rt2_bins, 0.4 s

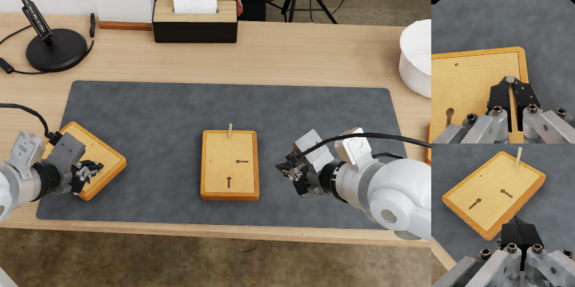R 591 -91 102, 58 50 -65, 65 -76 0, 0. L 618 268 53, 64 -38 -67, -57 -82 -8, 6. Camera 78 17 841, 61 2 -79, 3 -100 0

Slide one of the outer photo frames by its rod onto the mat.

0 126 160 123 129 128 138 255 116 88 123 127 131 128 255
